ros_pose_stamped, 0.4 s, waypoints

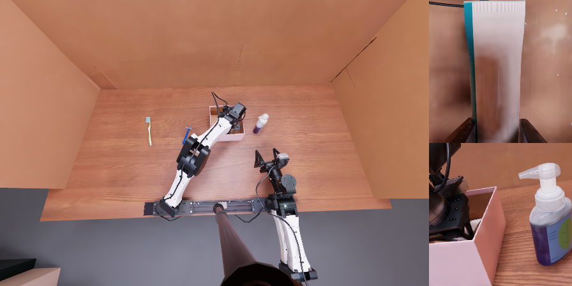R 239 -215 168, 97 18 -13, 15 -97 -21, 91. L 448 -67 44, 38 -10 -92, 0 -99 11, 24. Camera 36 39 894, 33 -1 -94, -3 -100 0
right_pose: {position: {x: 0.2395, y: -0.2151, z: 0.1678}, orientation: {x: -0.753, y: 0.012, z: -0.645, w: 0.129}}
right_gripper: {position: 0.0910}
left_pose: {position: {x: 0.4481, y: -0.0670, z: 0.0438}, orientation: {x: 0.979, y: 0.010, z: 0.194, w: 0.055}}
left_gripper: {position: 0.0238}

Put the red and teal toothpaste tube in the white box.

right_pose: {position: {x: 0.2395, y: -0.2151, z: 0.1680}, orientation: {x: -0.753, y: 0.012, z: -0.646, w: 0.129}}
left_pose: {position: {x: 0.4476, y: -0.0671, z: 0.0188}, orientation: {x: 0.980, y: 0.005, z: 0.193, w: 0.051}}
left_gripper: {position: 0.0140}
